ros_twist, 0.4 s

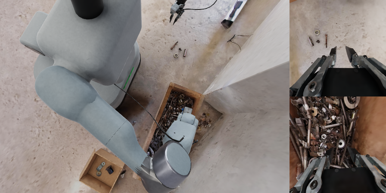R 458 -160 119, 9 -8 -99, 99 6 9, 48. L 145 530 142, -7 -43 -90, -96 28 -5, 29. Camera 237 -201 1121, -6 14 -99, 92 39 0

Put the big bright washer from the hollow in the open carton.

right_twist: {linear: {x: 0.005, y: 0.002, z: -0.019}, angular: {x: 0.00, y: -0.02, z: -0.03}}
right_gripper: {position: 0.048}
left_twist: {linear: {x: 0.000, y: 0.000, z: 0.000}, angular: {x: 0.00, y: 0.00, z: 0.00}}
left_gripper: {position: 0.029}
